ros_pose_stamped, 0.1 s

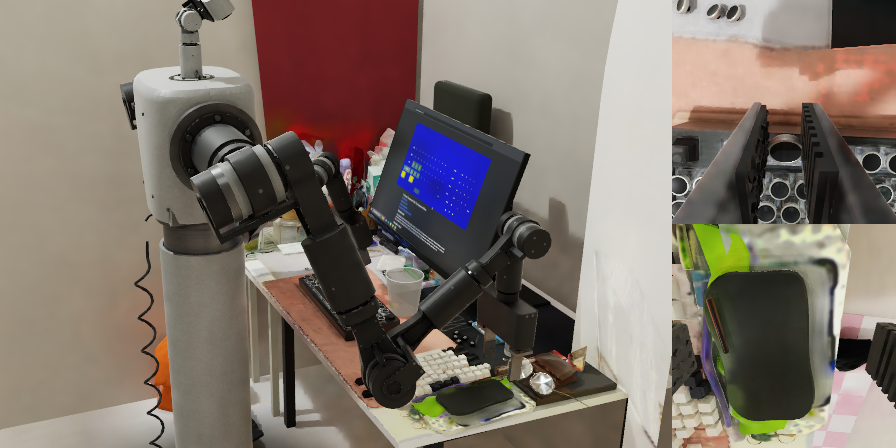R 479 -438 95, 0 1 -100, 0 -100 -1, 80. L 445 144 95, 36 1 -93, 2 -100 0, 15. Camera -336 -1593 884, 35 87 -34, 93 -38 0
right_pose: {position: {x: 0.4793, y: -0.4378, z: 0.0946}, orientation: {x: -1.000, y: -0.002, z: 0.001, w: 0.003}}
right_gripper: {position: 0.0800}
left_pose: {position: {x: 0.4447, y: 0.1435, z: 0.0953}, orientation: {x: -0.983, y: -0.011, z: -0.182, w: 0.003}}
left_gripper: {position: 0.0147}

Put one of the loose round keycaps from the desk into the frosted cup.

right_pose: {position: {x: 0.4783, y: -0.4388, z: 0.0927}, orientation: {x: -1.000, y: -0.002, z: 0.001, w: 0.003}}
left_pose: {position: {x: 0.4494, y: 0.0873, z: 0.1275}, orientation: {x: -0.985, y: -0.006, z: -0.170, w: -0.003}}
left_gripper: {position: 0.0099}
